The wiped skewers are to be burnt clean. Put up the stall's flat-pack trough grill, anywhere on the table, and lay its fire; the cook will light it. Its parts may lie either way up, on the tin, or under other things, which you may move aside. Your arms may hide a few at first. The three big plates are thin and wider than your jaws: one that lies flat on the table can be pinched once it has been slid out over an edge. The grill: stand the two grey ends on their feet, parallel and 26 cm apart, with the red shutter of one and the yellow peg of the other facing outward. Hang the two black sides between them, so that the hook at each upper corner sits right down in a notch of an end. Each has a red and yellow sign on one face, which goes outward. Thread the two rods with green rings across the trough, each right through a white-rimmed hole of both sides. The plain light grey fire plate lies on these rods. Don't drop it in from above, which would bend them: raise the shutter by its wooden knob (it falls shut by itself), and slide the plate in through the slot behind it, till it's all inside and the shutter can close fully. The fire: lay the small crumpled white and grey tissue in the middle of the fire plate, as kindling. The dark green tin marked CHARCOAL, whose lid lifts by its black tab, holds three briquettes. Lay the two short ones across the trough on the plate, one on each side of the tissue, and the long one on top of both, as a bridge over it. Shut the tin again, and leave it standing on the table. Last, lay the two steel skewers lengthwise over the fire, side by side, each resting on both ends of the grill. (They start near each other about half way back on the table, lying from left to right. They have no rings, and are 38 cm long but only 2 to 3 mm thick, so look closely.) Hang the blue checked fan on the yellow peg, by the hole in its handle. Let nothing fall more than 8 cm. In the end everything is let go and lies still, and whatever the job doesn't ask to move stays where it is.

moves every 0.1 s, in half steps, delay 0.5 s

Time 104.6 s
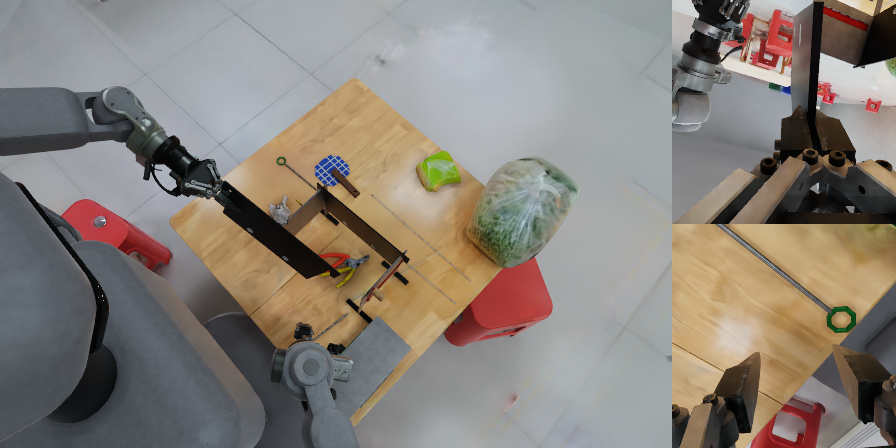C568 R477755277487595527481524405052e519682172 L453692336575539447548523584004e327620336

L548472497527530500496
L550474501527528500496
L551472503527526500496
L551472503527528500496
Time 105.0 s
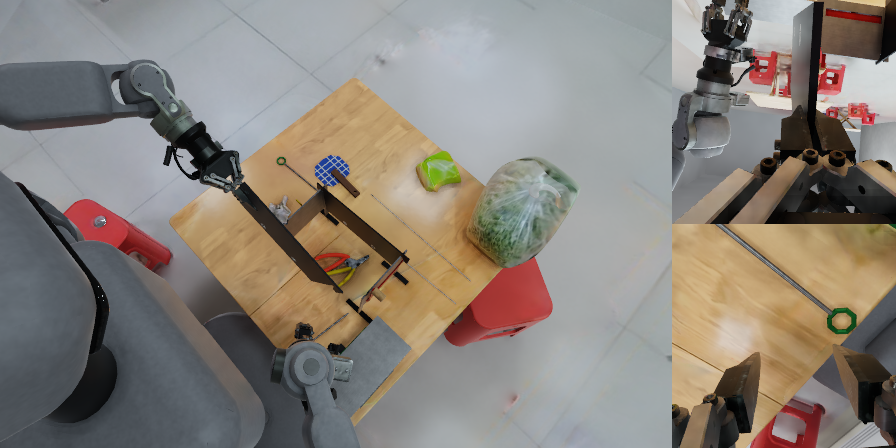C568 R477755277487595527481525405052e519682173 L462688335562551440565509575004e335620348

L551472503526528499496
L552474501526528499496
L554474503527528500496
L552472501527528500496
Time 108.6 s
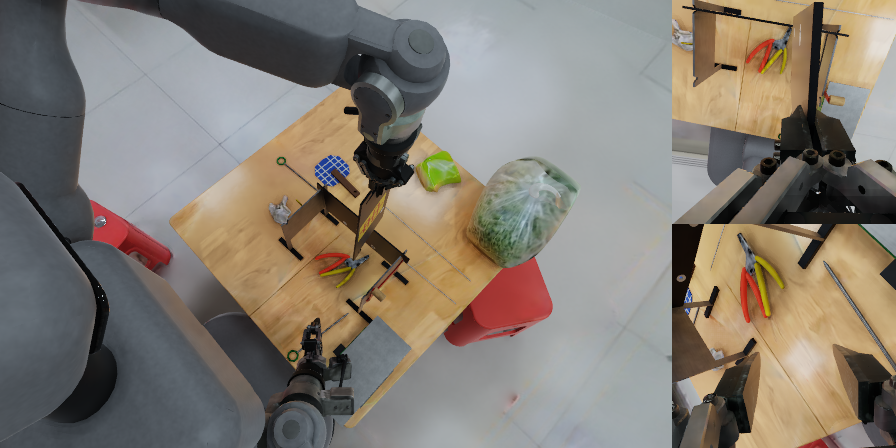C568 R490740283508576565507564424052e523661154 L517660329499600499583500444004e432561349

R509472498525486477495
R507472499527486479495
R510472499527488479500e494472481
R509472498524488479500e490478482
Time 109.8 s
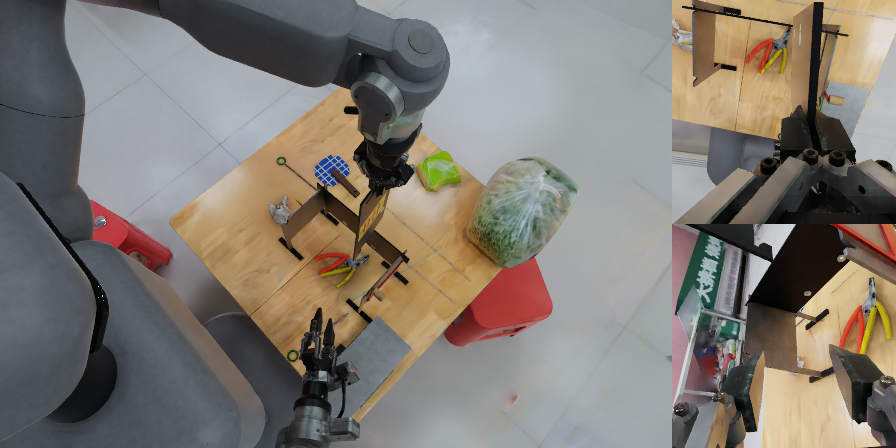C568 R494719289509531595548582469046e524648147 L517659329499600499583500444004e432561349

R505456512527484476500
R502458511525482474500
R502460511524482473500e485520498
R499460511524482473495e479526497
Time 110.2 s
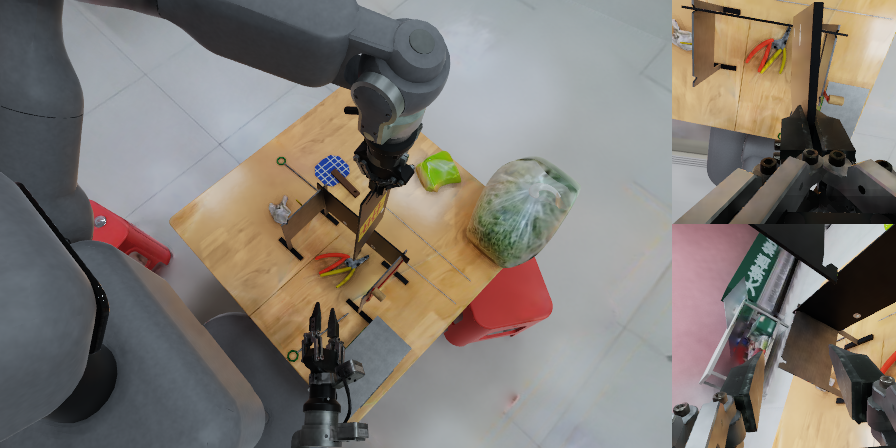C568 R494708291500511599564576492046e523647147 L517659329499600499583500444004e432560348

R498464510523484474495
R497466508523482474500
R498462510524482473500
R499466511524482473500e485536511
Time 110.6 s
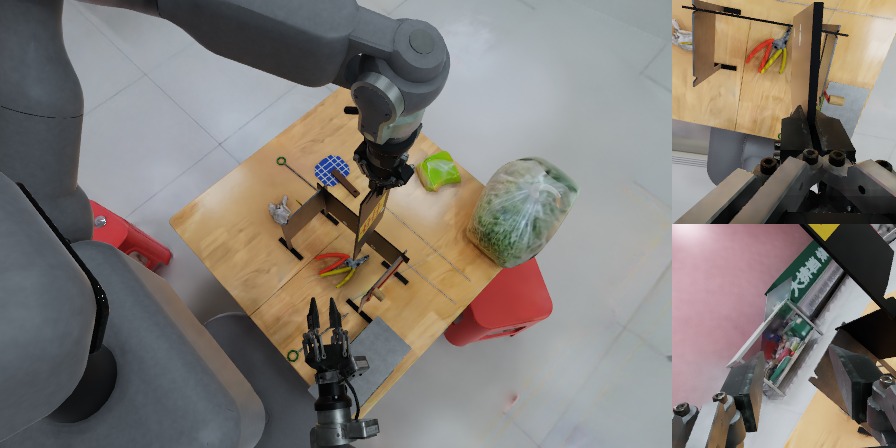C568 R493699293486493599576563515046e524649148 L517659329499600499583500444004e432560348

R497468511523482474500e481542512
R501474510521484473500
R497478508521482470500
R497480508520482468500
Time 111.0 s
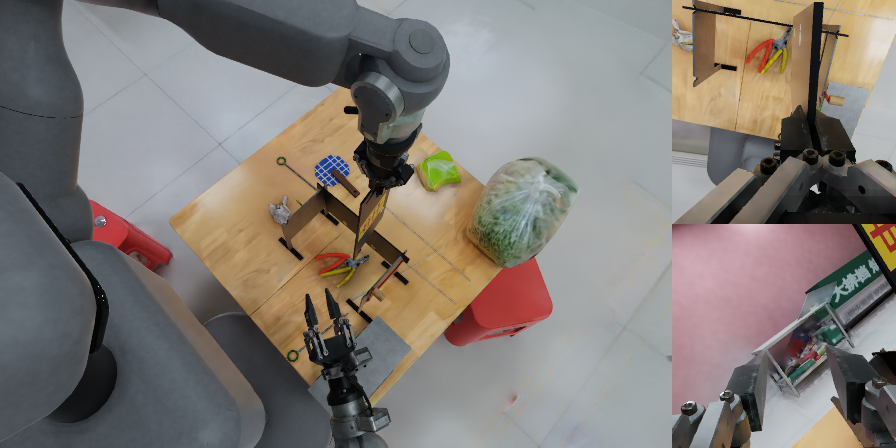C568 R491691294470480593582544536042e522653148 L517659329499600499583500444004e432560348

R497482508519482470500e493542525
R497482508520482471500e489548529
R499482511520482471500
R498486510519482470500
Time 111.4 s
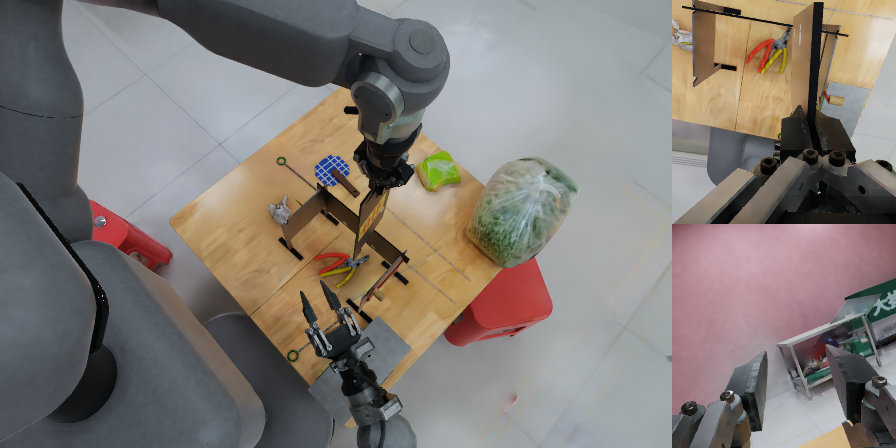C568 R488685295452474584582521553042e520660151 L517659329499600499583500444004e432560348

R498490510519482470500
R499496511517482468495e505538544
R501500513516482467495e506536546
R505498514517484468495
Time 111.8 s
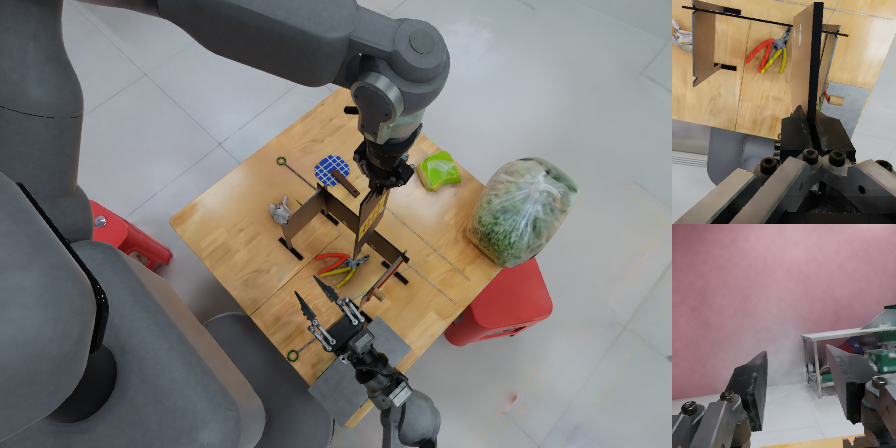C568 R485682296435475572575496566042e520667157 L517659329499600499583500444004e432560348

R504502513516484467500
R502502511516484467500
R501502510514482468500
R504500513513482467500
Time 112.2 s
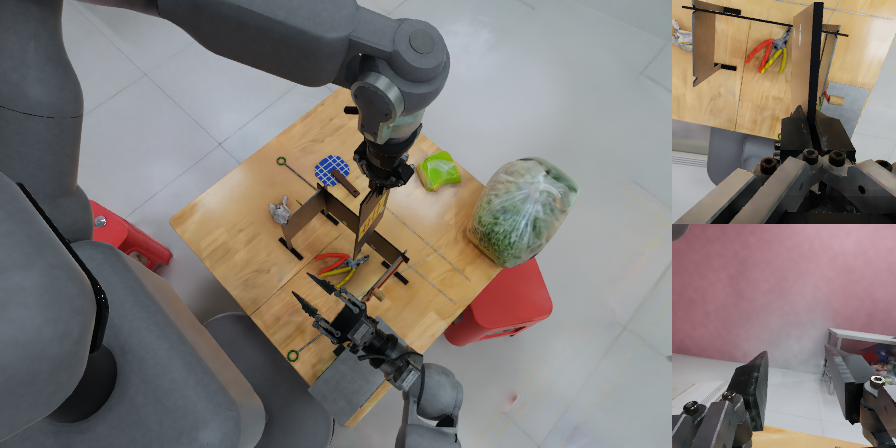C568 R483681297421484559561473575040e523673165 L517659329499600499583500444004e432560348

R506498516515484465500
R509494516513486464500e547476541
R511492515512486465500e552464537
R514492512512484462500
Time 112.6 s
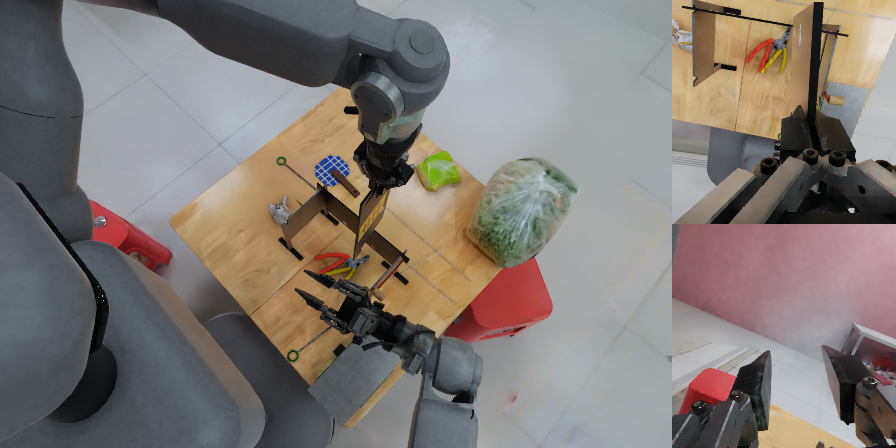C568 R483682298412499547542452577037e527676174 L517659329499600499583500444004e432560348

R512494513512484462500
R512490516510486464500e545460538
R511490515510488464500e548450532
R514494509511488461500
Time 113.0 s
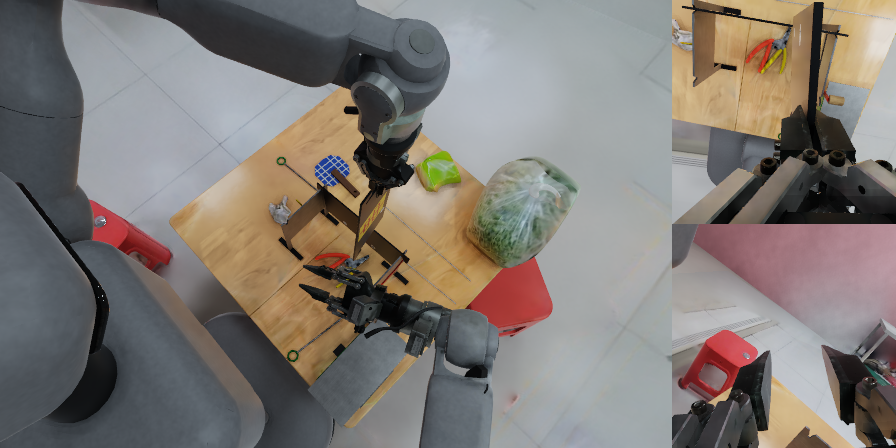C568 R484683300409517538520438576037e534674182 L517659329499600499583500444004e432560348

R512494508511488461500
R512494508509490462500e536450522
R511492506509490462500e537440518
R515496502508490458500
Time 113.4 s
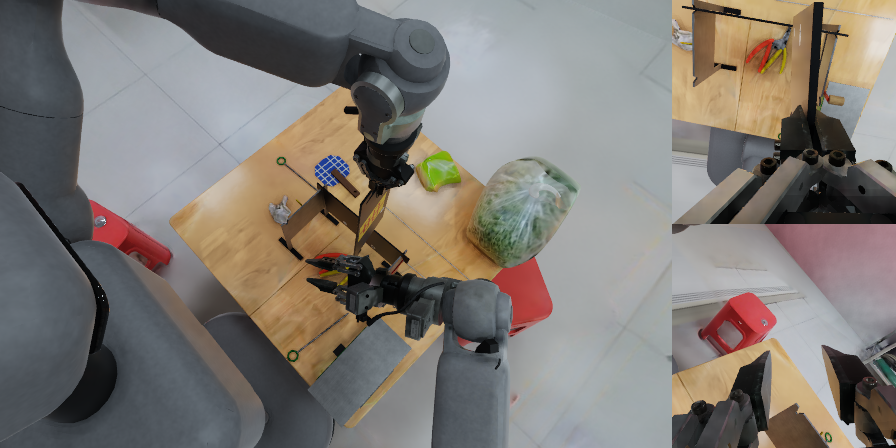C568 R487682303413538531495431572037e543668190 L517659329499600499583500444004e432560348

R514496504509492459500
R512494508509492462500e526450517
R514492506509492462500e527440518
R521492508508494458500
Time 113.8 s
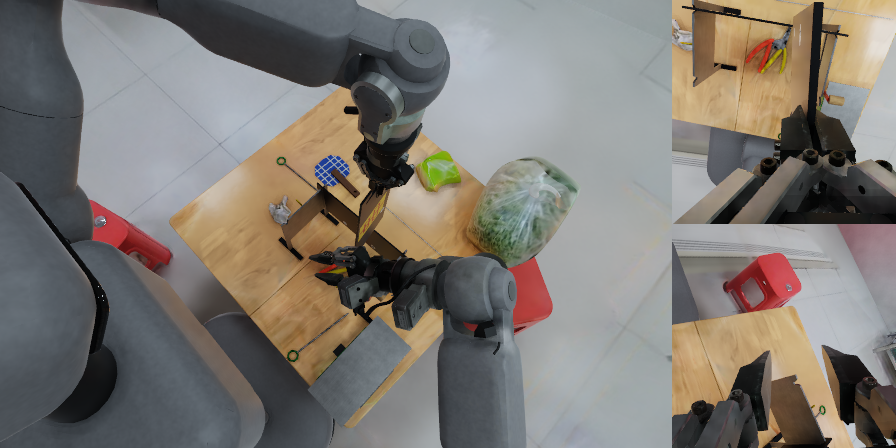C568 R490682304424559528471431566037e549660195 L517659329499600499583500444004e432560348

R519492510508496461500
R516490512509496462500e520450525
R518490514511498461500e521440524
R522492512509498459500
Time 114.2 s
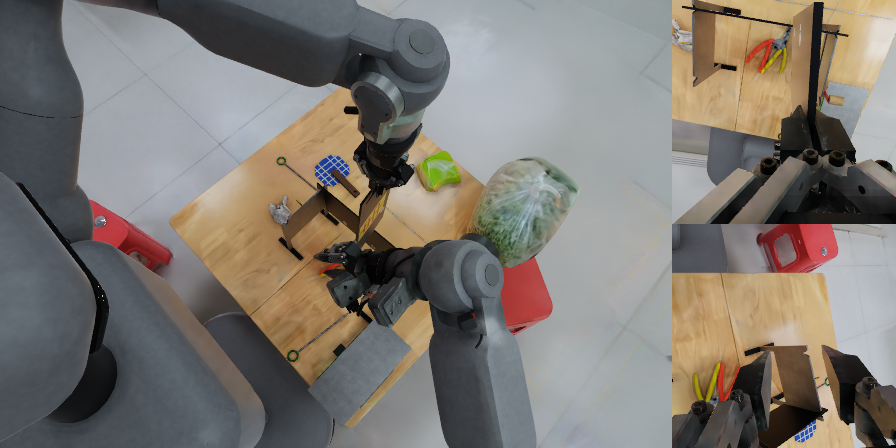C568 R493682305442576528449439560037e554651199 L517659329499600499583500444004e432560348

R518492511508498461500
R514490512508498461500e512448540
R511490515511498461500e513438542
R513490515509500459500
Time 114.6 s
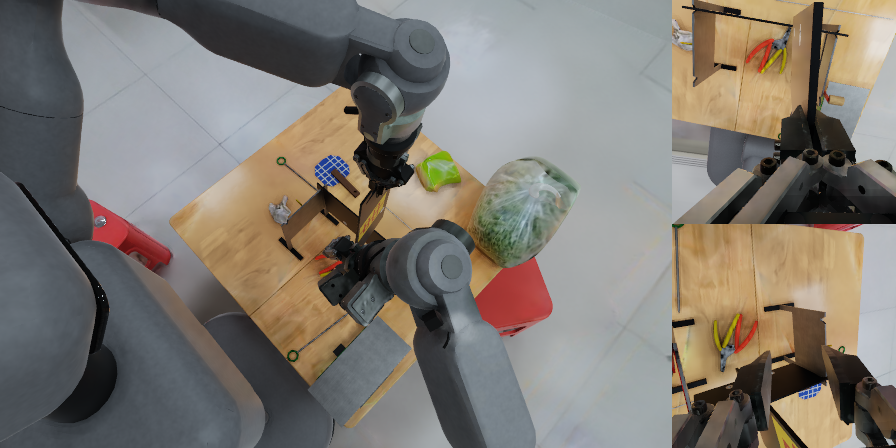C568 R498681308465588532432453557037e558643203 L517659329499600499583500444004e432560348

R509492513508502461500
R505492514510502464500e504418558
R507492510509502465500e498396558
R510494508506502468500
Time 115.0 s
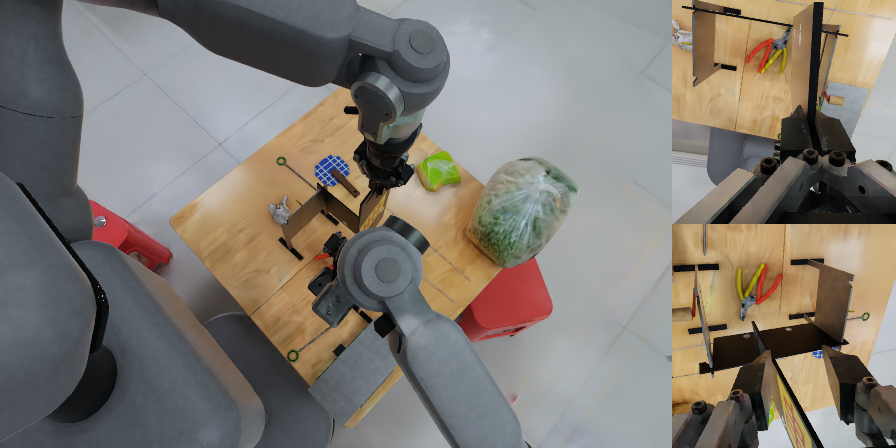C568 R503679311492592538422471555037e561634210 L517659329499600499583500444004e432560348

R508494509506500473500
R503498506502500482500
R503498503502500487500e487436528
R503498503502500493500e491456514
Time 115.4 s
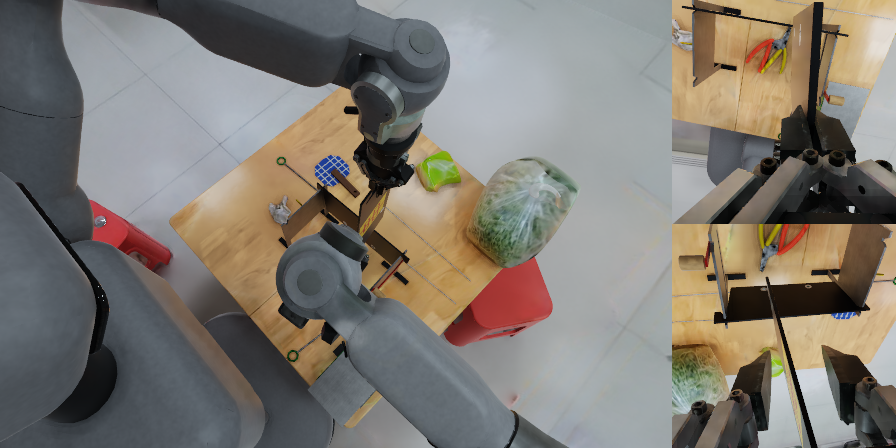C568 R506678314517588544418488556037e562621221 L517659329499600499583500444004e432560348

hold
hold
hold
hold
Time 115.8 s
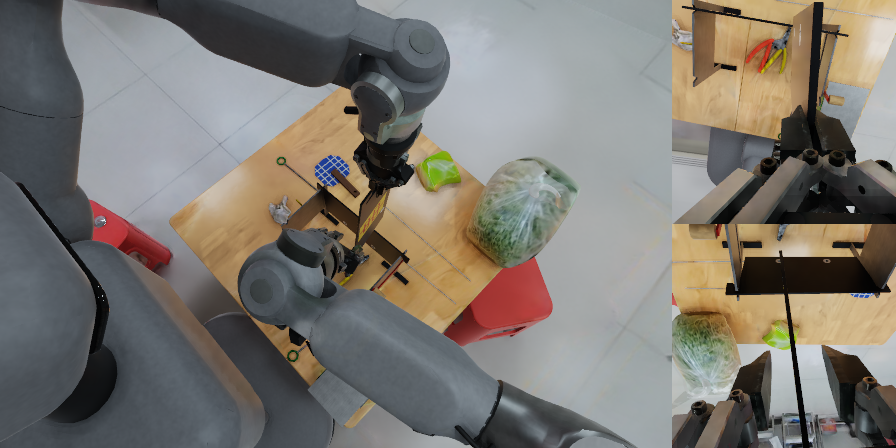C568 R508677315531583546418499557037e560608230 L517659329499600499583500444004e432560348

hold
hold
hold
R507518510
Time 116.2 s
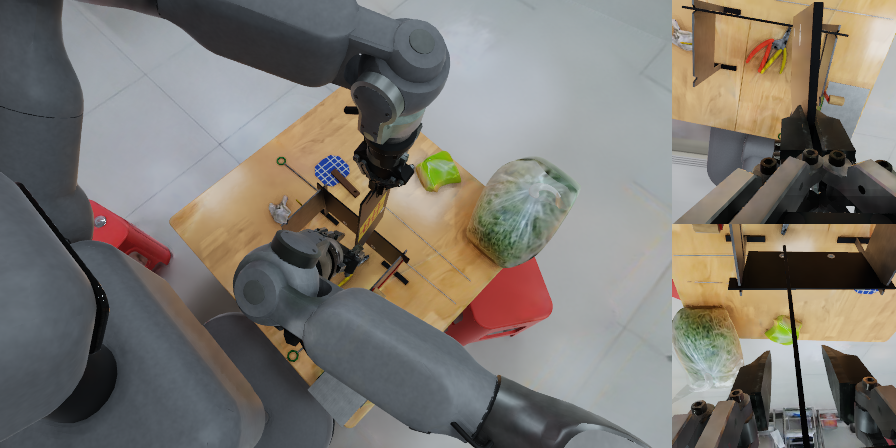C568 R508677315533582547418501557037e559603231 L517659329499600499583500444004e432560348

R514536522
R512532511e494474503
R511530509e491460505
R519522515
R518528514
R510518508e490468507
R505518506e488458508
R514510509
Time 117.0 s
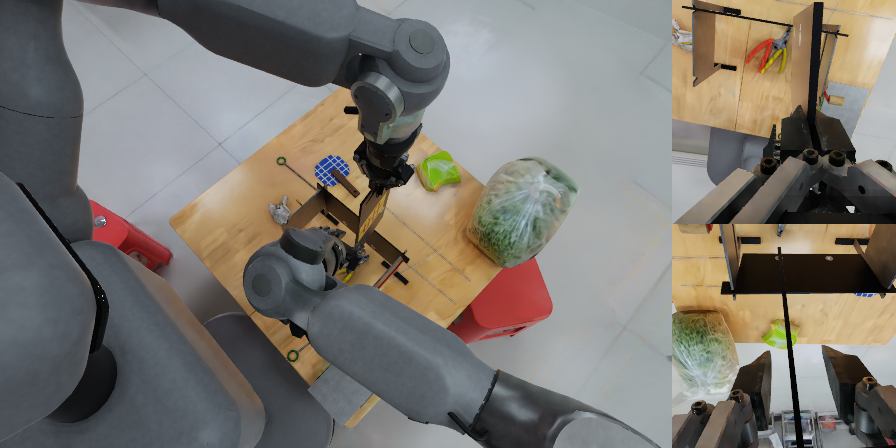C568 R509682319532582547418500557037e559603232 L517659329499600499583500444004e432560348

R511514506
R508512506e493480507
R505514506e491476508
R510510508
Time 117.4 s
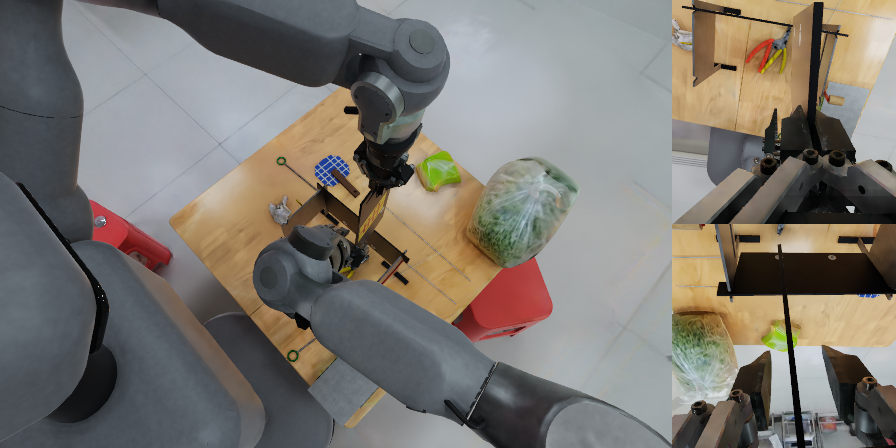C568 R511686321532582547418500557037e557598233 L517659329499600499583500444004e432560348

R508512506
R504508504500500500463
R501506499499500501463e496490501
R500502500500500500474e496490501
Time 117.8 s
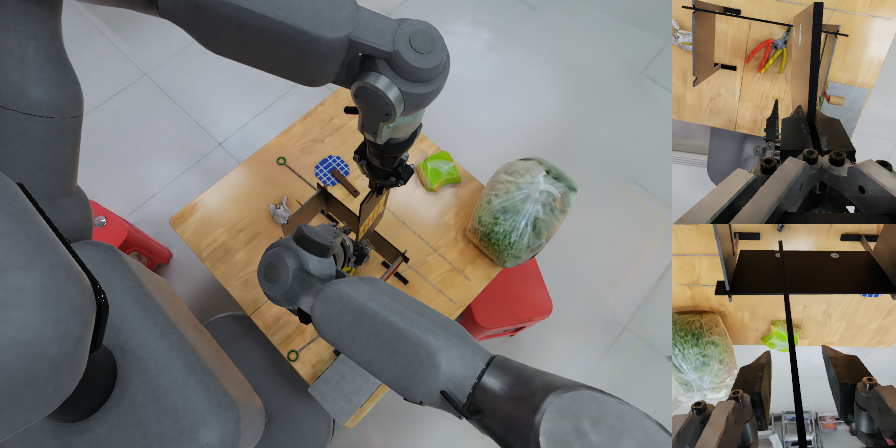C568 R513689323533582547418500557037e556595235 L517659329499600499583500444004e432560348

R504498502501500499493
hold
hold
hold
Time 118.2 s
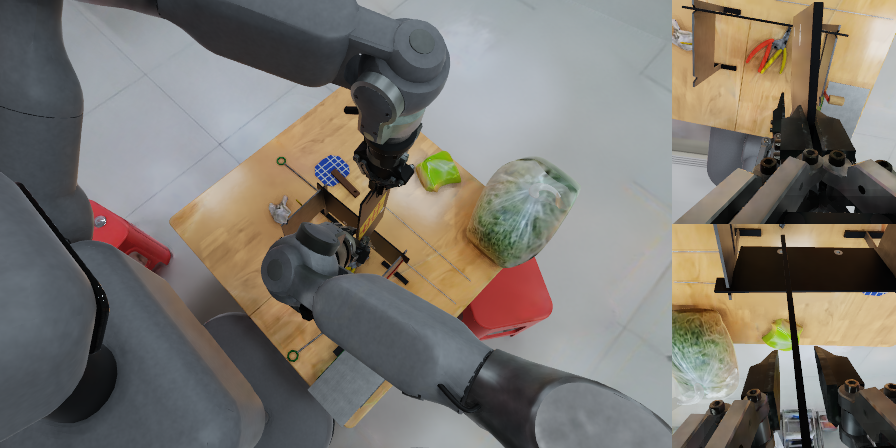C568 R514690323533582547418500557016e555593236 L517659329499600499583500444004e432560348

hold
hold
hold
hold
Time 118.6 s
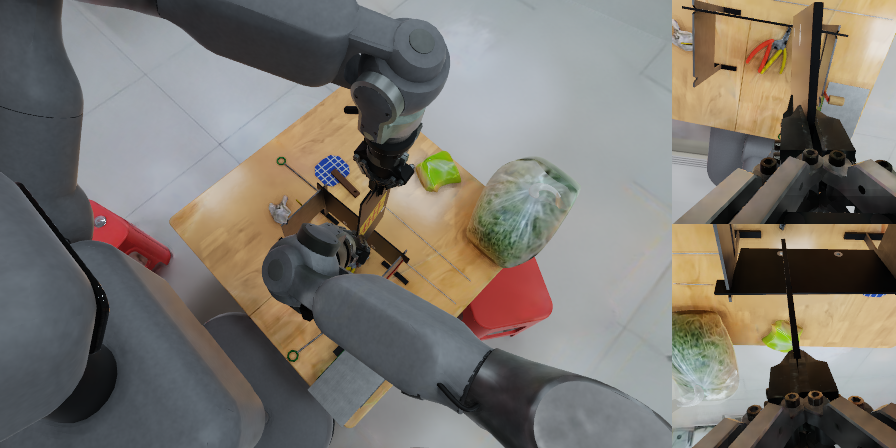C568 R514690323533582547418500557004e555592236 L517659329499600499583500444004e432560348

L499502499500500500521
L499502499500500500521
L499502499500500500518
L500500500500500500506
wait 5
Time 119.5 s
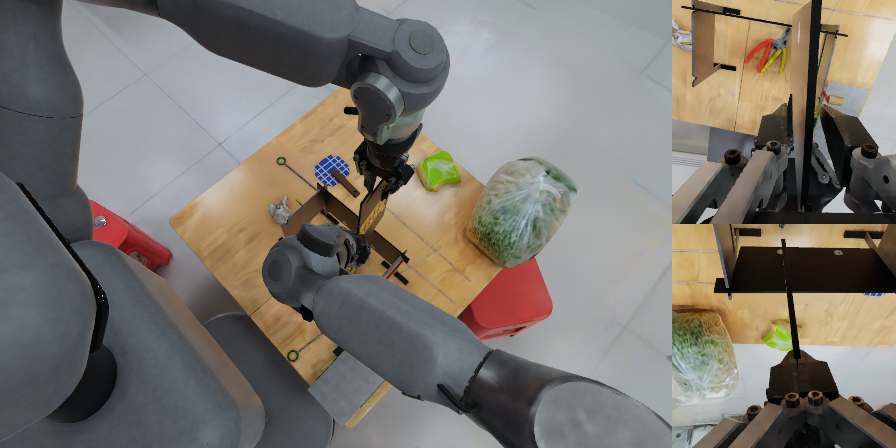C568 R514690324533582547418501557004e555592236 L517659329500600499583500444024e432560348

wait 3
L500464500
L500430500
L493446522497490497500
Re493482504 L478486544497480497500
Re491478505 L460544560496474501500e461498516
R504500499 L454578563496472501500e465504518
R500500500498510510496 L440598570496470504500
R493500504498516518494 L437602568494472505500
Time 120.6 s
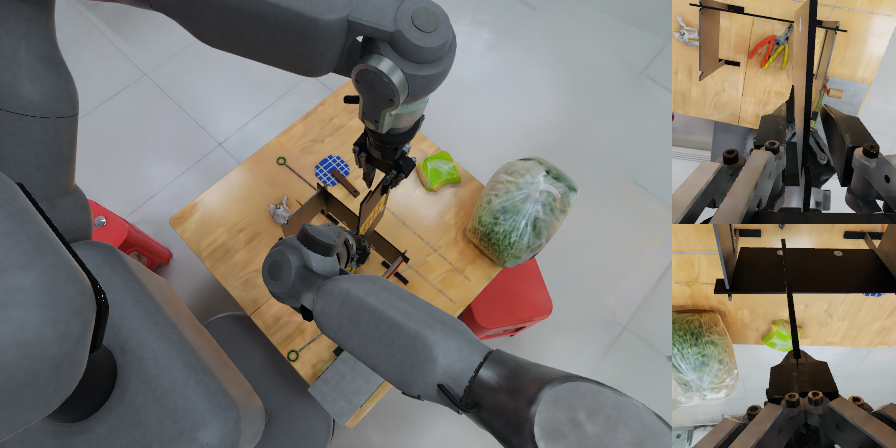C568 R514690323533582547418500557004e555592236 L516653328498600499583501444024e431558347

R492498510499522525491 L436604563495472507506
R492498512500526530487 L434604562495472507505e477528531
R496498514501528531485 L433604563495472507505e479530530
R498498515501530531482 L430606566494472508500
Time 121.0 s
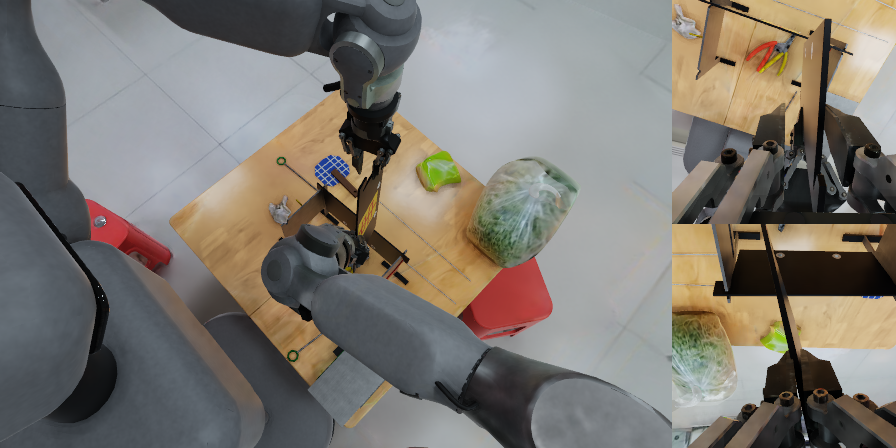C568 R513691323532583546418500557009e554591236 L512659339504600495592495461025e423559351

R500500500500500500480 L500500500500500500500
R500500500500500500479 L500500500500500500500
R510498499500502497476 L535476488502504490500
R503500497499500499481 L498508510
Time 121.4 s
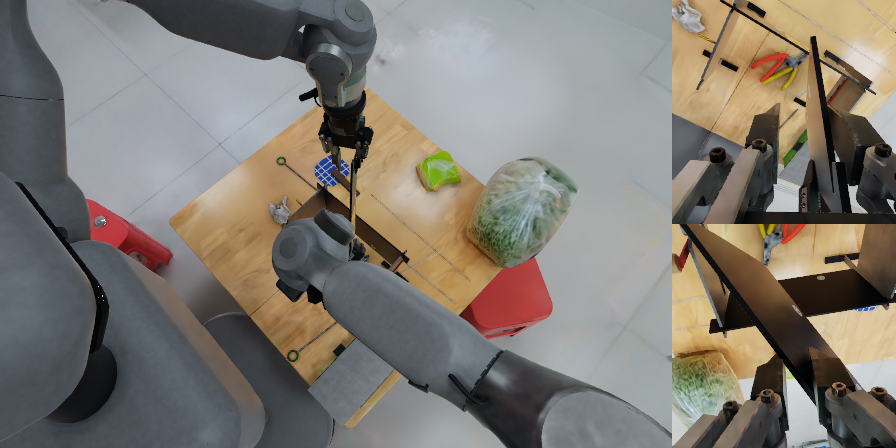C568 R508692323521589540427487567020e556594234 L505676351506599491598492480032e417564357

R499502499500500500481 L491508508
R499502499500500500481 L493506507
L493506507
L491506505
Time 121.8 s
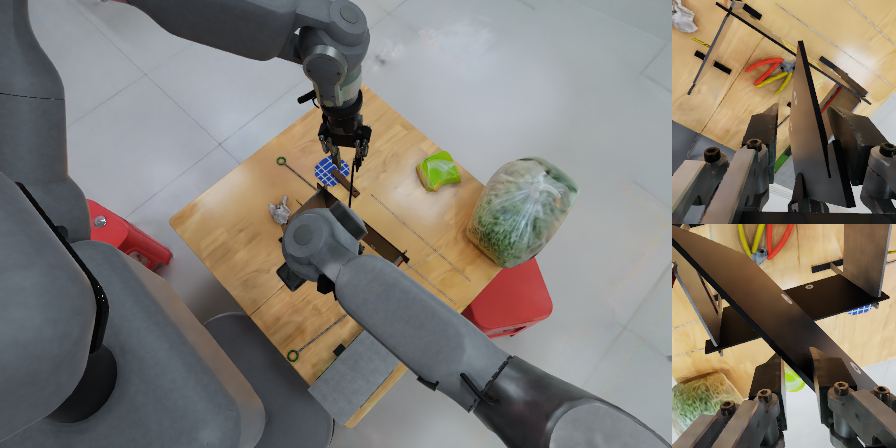C568 R507692324516591539433481572020e558598232 L506678353510599490598489483034e416565359

L494504505
L494504505
L496502504
L496502504
R500500500500490497490 L496502504
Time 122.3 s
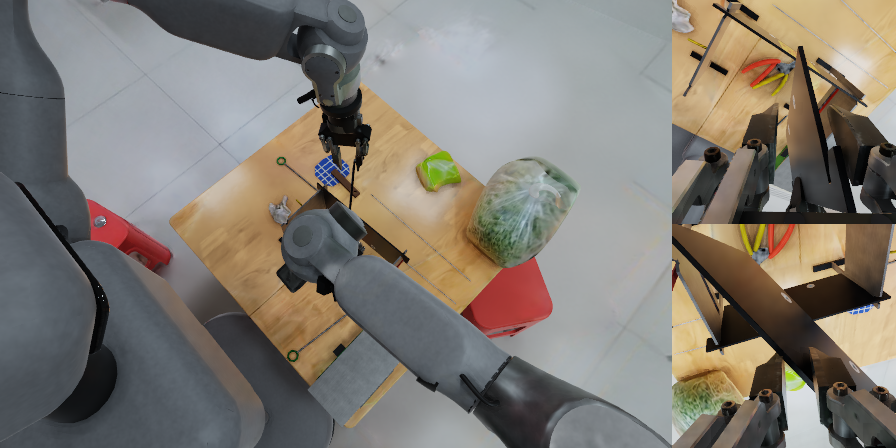C568 R507692323516591539433481572019e557597232 L506678353511599490598488484034e416566359

R500500500499478493490 L496502504
R499500499498474491490
R497500500498474491484
R497500500499472493485
R497502500499472493487
R499502499499472493488
